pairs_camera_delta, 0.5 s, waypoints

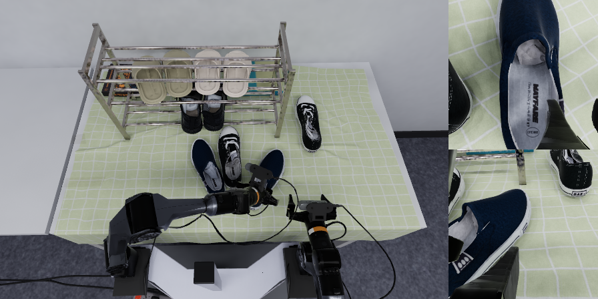R 274 162 919, 0 -59 81, 100 0 0, 100. L 136 140 956, 43 1 90, 84 36 -40, 33. Camera 1015, -1 -47 -88

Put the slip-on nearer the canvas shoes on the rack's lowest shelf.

L: position x=+14 y=+21 z=+49 rotation rx=+0.0 ry=+1.1 rz=-0.1 grip=-1
